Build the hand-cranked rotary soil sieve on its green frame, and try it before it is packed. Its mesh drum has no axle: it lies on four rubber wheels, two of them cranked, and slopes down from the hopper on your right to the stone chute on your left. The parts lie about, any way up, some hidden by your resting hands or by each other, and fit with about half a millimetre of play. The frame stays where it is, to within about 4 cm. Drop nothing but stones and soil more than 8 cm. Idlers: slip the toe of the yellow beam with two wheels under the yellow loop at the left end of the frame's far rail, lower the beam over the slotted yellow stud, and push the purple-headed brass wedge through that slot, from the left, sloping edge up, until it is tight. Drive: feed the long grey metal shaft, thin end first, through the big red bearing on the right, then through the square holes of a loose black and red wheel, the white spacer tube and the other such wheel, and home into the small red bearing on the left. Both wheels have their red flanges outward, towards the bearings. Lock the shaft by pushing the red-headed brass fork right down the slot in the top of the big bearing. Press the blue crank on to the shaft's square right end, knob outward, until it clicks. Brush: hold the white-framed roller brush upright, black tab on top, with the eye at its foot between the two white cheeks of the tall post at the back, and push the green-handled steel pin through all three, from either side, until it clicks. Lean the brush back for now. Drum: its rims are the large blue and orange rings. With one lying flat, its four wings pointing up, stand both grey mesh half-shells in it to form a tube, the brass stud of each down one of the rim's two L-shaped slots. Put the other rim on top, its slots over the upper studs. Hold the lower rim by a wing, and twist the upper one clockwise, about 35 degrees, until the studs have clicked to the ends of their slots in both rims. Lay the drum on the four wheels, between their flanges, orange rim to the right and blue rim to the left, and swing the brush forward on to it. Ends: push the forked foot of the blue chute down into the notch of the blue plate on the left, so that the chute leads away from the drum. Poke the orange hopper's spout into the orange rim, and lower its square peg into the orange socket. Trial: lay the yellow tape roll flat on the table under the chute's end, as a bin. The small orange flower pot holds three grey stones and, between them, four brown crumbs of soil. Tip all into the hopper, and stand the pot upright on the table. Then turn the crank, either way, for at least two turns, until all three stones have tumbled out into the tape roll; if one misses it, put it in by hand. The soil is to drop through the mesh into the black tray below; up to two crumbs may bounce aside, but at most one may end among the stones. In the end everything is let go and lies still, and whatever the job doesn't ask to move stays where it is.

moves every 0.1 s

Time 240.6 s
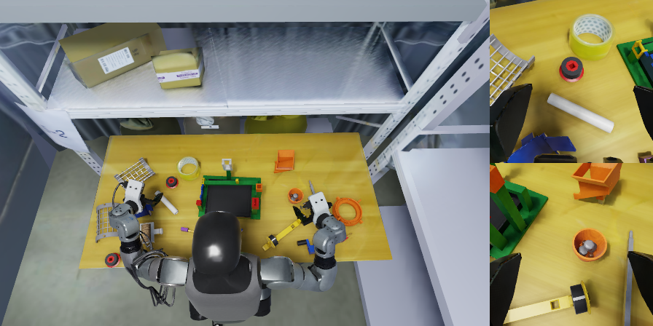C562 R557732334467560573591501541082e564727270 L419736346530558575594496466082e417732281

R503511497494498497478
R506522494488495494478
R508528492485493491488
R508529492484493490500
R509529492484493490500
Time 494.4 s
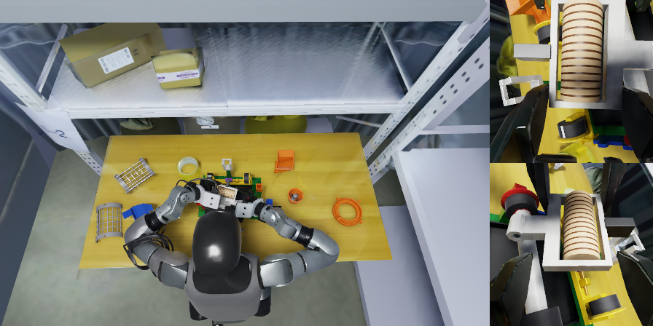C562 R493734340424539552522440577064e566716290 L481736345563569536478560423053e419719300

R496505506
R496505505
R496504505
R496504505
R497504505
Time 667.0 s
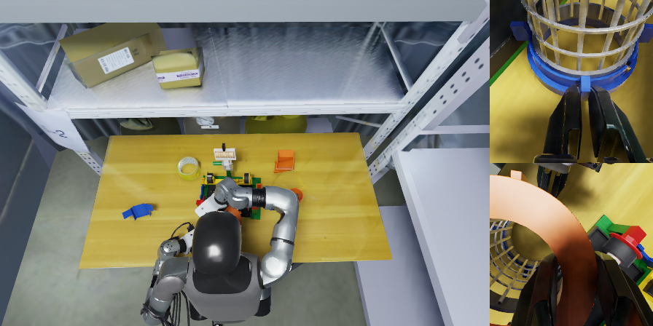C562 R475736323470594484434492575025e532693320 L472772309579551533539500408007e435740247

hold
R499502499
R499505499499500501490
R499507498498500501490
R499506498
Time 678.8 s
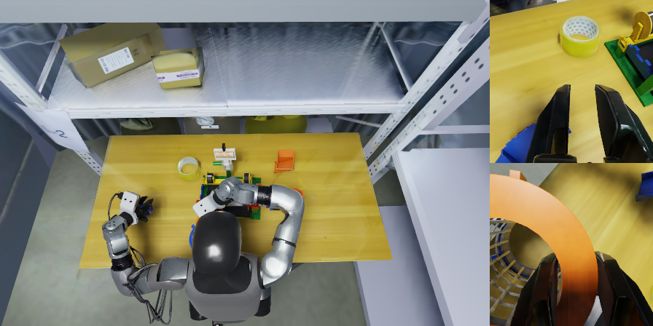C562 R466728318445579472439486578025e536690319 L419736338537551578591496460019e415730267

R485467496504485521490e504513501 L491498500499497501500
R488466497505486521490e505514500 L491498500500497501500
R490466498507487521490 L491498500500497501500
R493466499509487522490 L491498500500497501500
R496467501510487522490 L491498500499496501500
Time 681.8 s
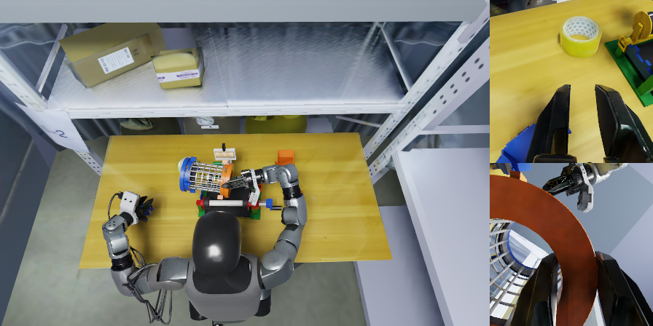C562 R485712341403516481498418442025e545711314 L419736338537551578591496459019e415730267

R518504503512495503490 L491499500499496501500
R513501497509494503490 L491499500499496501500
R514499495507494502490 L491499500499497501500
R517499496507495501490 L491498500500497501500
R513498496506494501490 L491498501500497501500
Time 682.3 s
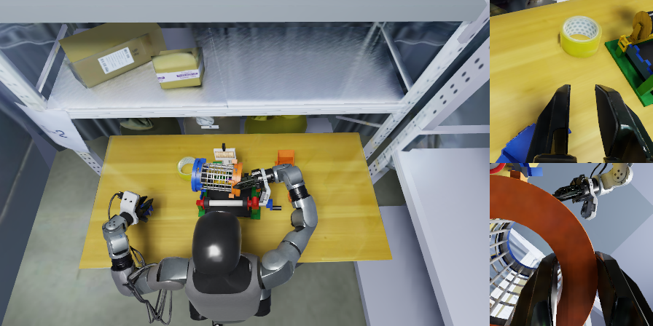C562 R493715341404519479500425434025e551708312 L419736338537551578591496460019e415730267

R510497496505495502490 L490498500499497501500
R509497497504496502490 L490499500499496501500
R507496497504496502490 L491499500499496501500
R507495498504497502490 L491499500499496501500
R506495497504497502490 L491498500500497501500
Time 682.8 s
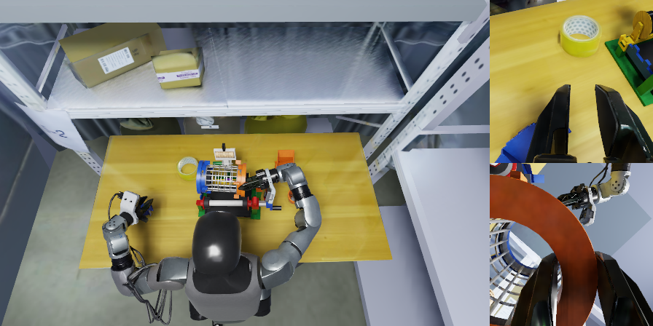C562 R497717341405521476501427431025e553705311 L419736338537551578591496460019e415730267

R507495497504497502490e505489497 L491498500500497501500
R505494498503497502490e504488498 L491498501500497501500
R502492498502498504490 L490499500499497501500
R499492497501497505490 L490499500499496500500
R499491498502498504490 L490499500499496501500
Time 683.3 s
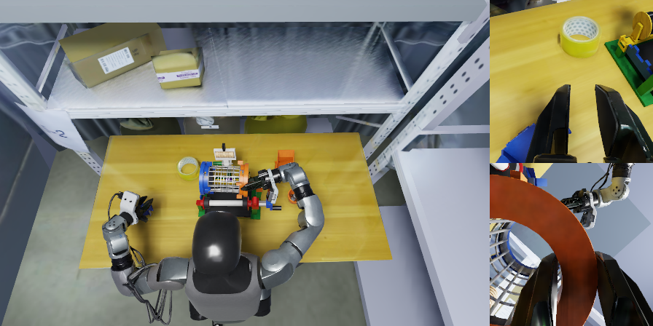C562 R499718341406523475501429430025e554703310 L419736338537551578591496459019e415730267

R499491498501498504490 L491499500499496501500
R498490498502498503490 L491498500499497501500
R499490498502499503490 L491498500500497501500
R499490498502498504490 L491498500500497501500
R498490498501498504490 L491498500500497501500
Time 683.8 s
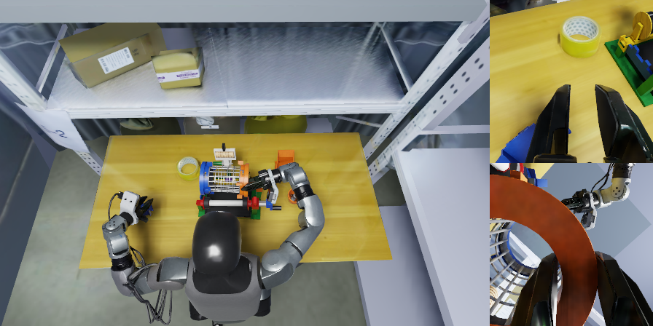C562 R500718341406523475501429430025e554703310 L419736338537551578591496459019e415730267

R498490498501498504490 L491498500499497501500
R498491498501498504490 L490499500499496501500
R498491498501498504490 L492500500499497500500
R498491498502498504490 L493499500500497501500
R498491498502498504490 L493499500
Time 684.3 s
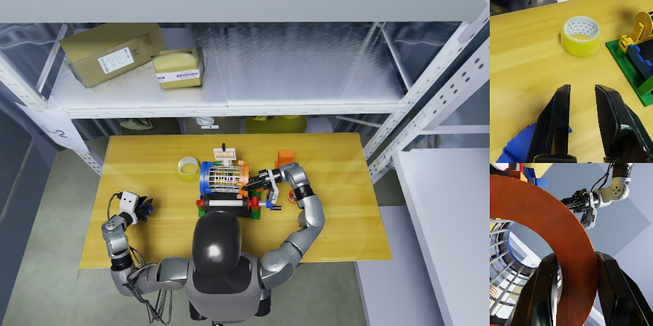C562 R500718341406523476501429430025e554703310 L418736338537551578592495460019e415730267

R498491498502498504490 L493499500
R498491498501498503490 L493499500
R498491497501498503490 L493500501
R498491498501498503490 L493500501
R498491498501498504490 L493500500
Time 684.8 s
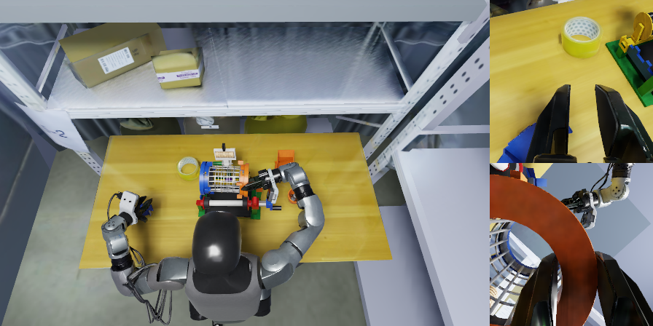C562 R500718341406523475501429430025e554703310 L418736338537550578592496460019e415730267

R498491498501499504490 L494500500
R498491498502498504490 L494500500
R498491497502498504490 L494500500
R498490498502498504490 L494500500
R498490498502498504490 L493500500
R498490498501499504490 L494499500
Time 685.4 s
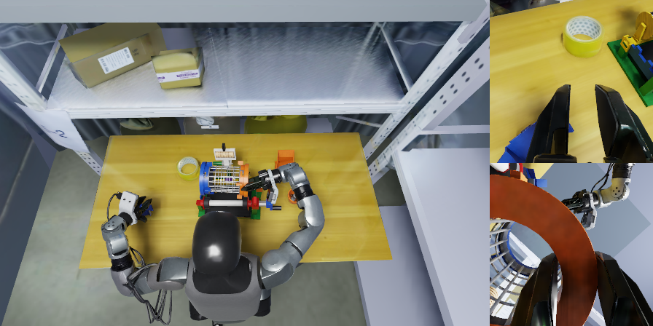C562 R500718341406523475501429430025e554703310 L417736338536551579592496461019e415730267

R498490498501499504490 L496499500
R498490498502498504490 L497499500
R499489499502498504490 L497499500
R499489499502498504490 L497499501
R499490499502499503490 L497499501
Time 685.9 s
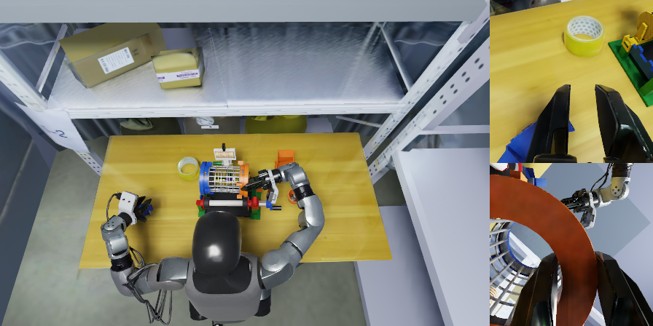C562 R500718341406522475501428430025e554703310 L417736338535551579592496462019e415730267

R498491498502498503490 L497500501
R498491498502498503490 L498499501
R499491498502498504490 L498499500
R499491498502498504490
R496498499503498499490 L498499500
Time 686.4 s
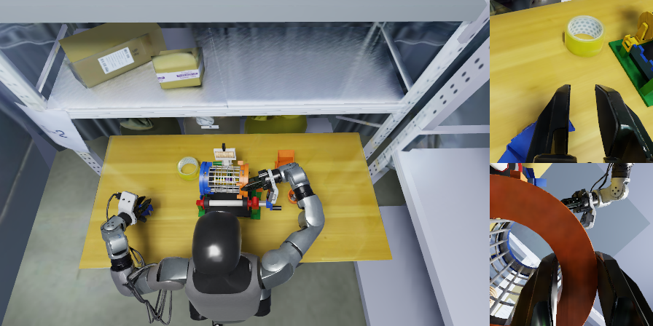C562 R499718341406523475501429430025e554703310 L417736338535551579592496462019e415730267

R494506500503499494490 L498499500
R493512500503499491490 L498499501
R492514499503498490490 L498499501
R494506499503498494490e498489502 L498499500
R496502499502498499490e499489501
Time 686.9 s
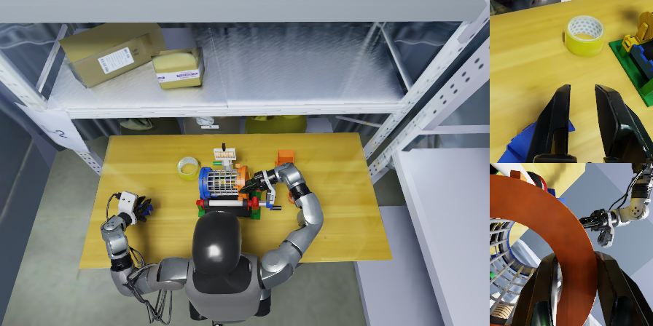C562 R498725341411538476491432427025e553702311 L417736338535551579592496462019e415730267

R498500499501499503490
R498501499500499504490 L498499500
R498500500502499503490 L498499500
R495499500500499503490
R492498499498499503490
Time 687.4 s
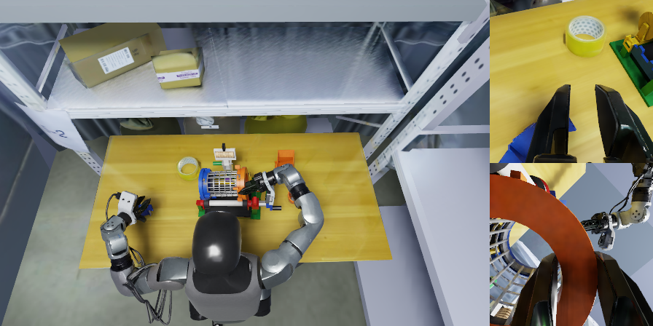C562 R497727341410537475492432427025e553701311 L417736338534551579592496462019e415730267

R493497499498499503490e496492503
R497497499499499504490e499492501
R499500499500499506490
R501501499500499507490
R501501499500499507490
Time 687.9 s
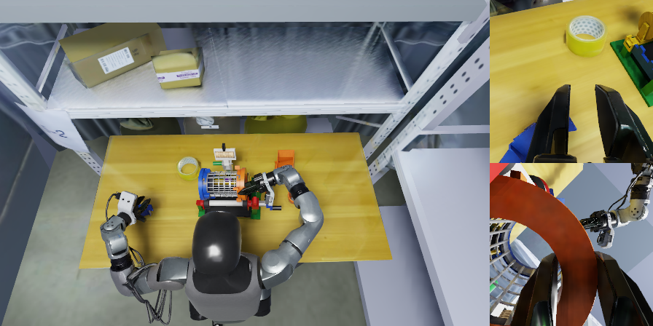C562 R497729341409533475495431428025e553700312 L416736338534551579592496462019e415730267

R499499498500499505490
R498497498500499504490
R498497499
R498496499
R498497499
R498497499
R498496499
R498497499
R498497499
R498496499
R498497499
R498497499
R498497499
R499498500500500501490
R500500500500500500490
R500500500500500500525
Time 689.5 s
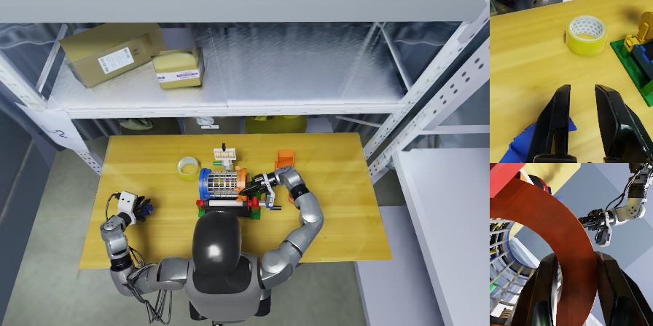C562 R498729341408531475496431428027e553701311 L416736338534551579593496462019e415730267

R500500500500500500525
R500500500500500500521
hold
hold
hold
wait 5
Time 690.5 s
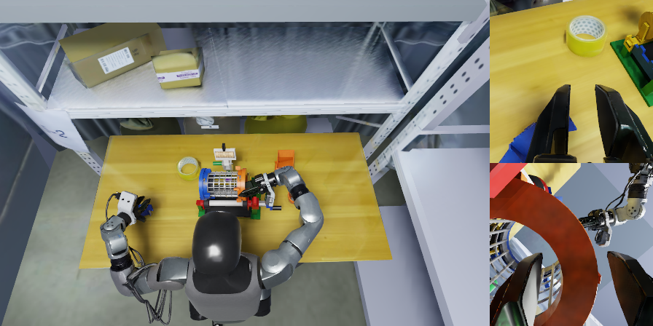C562 R498729341408531475496431428049e553701311 L416736338534551579593496462019e415730267

R509497502 L512493507500503500523
R518494504 L524487514500505499523
R526493506 L533483518500507499512
R519496505 L524492510498505499500
R515495504503503502500 L524493509498506500500
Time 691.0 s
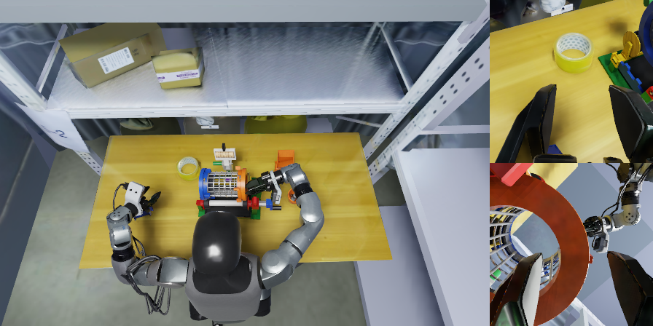C562 R504727342408530474497431428049e553700311 L425730344539550577590497456042e414728276

R514493504506505505500e508494493 L528490512499507499500
R514489505509506509500e510495491 L534485517500508499500
R508493504506503506500 L524494510498505500500
R508494503506504507500 L523496510497505500500
R511493504507505508500 L527492513498506500500e502488521
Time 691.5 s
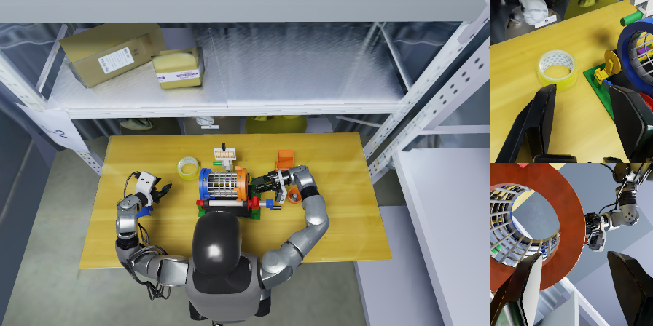C562 R509724344404523483499437422049e556699308 L436724350546549574586497449042e415725286

R513489505510506510500 L534487518499508499500e505484527
R508490505508504507500 L525495510498506499500
R508490504507505508500 L526497511498506499500
R510489504507506509500 L530494514499507500500
R513488505509507510500 L536489519500508499500
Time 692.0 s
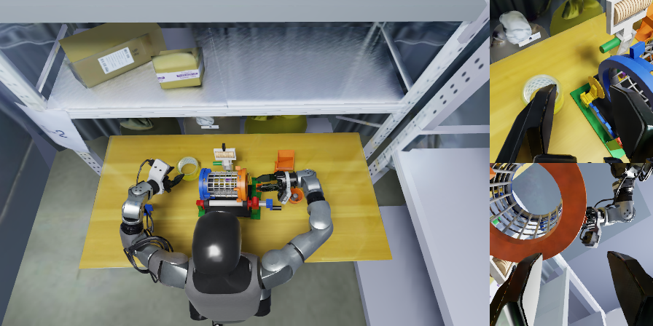C562 R513721346401512493499445416049e560701305 L448718358553548570580498440042e417719297

R509490504507505507500 L524497512498506500500e505488514
R509490504507505508500 L524498512498506500500e505487512
R511489504507506509500 L531494515500507499500
R514487505509507511500 L540489520501509498500
R510489504507505507500 L526496513500506500500
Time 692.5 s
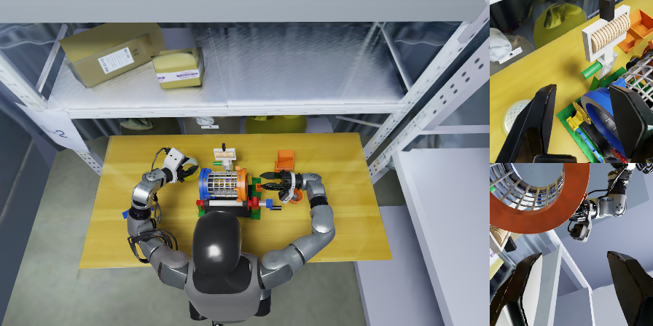C562 R517717348400499501499453412049e561703303 L460715365560549563574496433042e422714305

R511490504506506508500 L523497514500505501500
R512490504506507509500 L530494516501507500500
R515488505507508511500 L538490521502508499500e520483519
R511489504506506508500 L525495514501505500500e512487512
R511490504506506508500 L525496514501506500500
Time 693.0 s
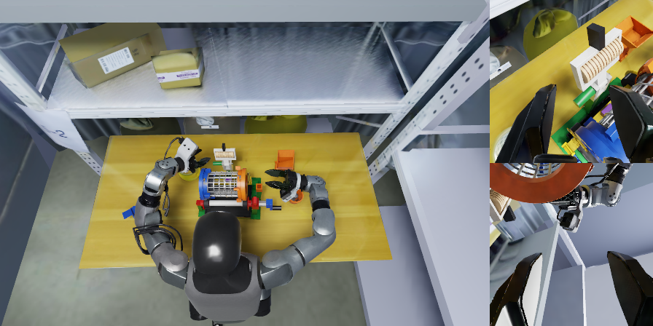C562 R521714350401486509497460409049e562705301 L470714372565549558568496427042e428709312

R511490504506507510500 L533494515501508499500
R514489505506508512500 L539490520502509500500
R510491503504506508500 L524494515502505500500
R512490504505507510500 L510496508
R516488505507509514500e501514494 L504495502
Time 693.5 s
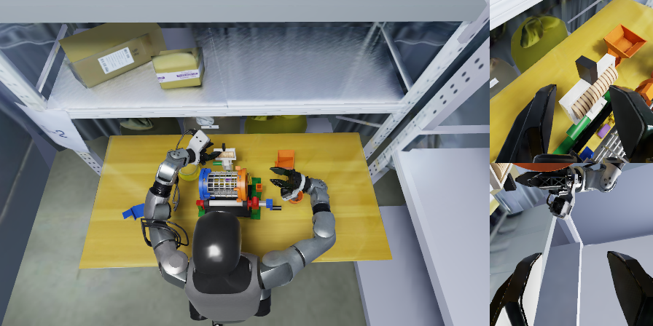C562 R525711351406470518493464407049e563708299 L479714378569549554563496422042e435706316

R520485506507512518500e500518493 L505494500
R522483506507512520500 L505494499
R521482506506512520500 L506494499
R521484505505511520500 L506493499
R521486505504511520500 L506492499
